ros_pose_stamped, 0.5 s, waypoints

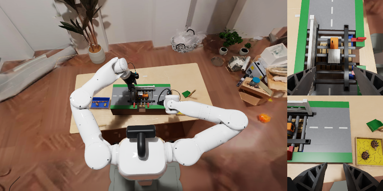R 375 -178 238, 50 -2 -87, -5 -100 0, 27. L 510 39 262, -2 -38 -93, -100 3 1, 55. Camera -173 -20 1273, 52 0 -86, -4 -100 -2
right_pose: {position: {x: 0.3751, y: -0.1778, z: 0.2376}, orientation: {x: 0.965, y: -0.022, z: 0.259, w: 0.006}}
right_gripper: {position: 0.0274}
left_pose: {position: {x: 0.5099, y: 0.0387, z: 0.2615}, orientation: {x: 0.685, y: -0.703, z: 0.131, w: 0.140}}
left_gripper: {position: 0.0553}

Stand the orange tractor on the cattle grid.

finished: true
